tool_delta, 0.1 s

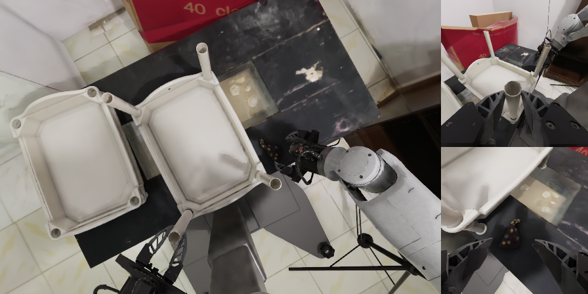R 196 688 16, -44 88 19, 41 1 91, 78. L -96 494 -168, 41 58 70, 86 0 -51, 26. Camera 767, 0 100 4, 100 0 0

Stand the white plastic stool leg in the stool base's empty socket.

R500500500500500500501 L492501505500500500474
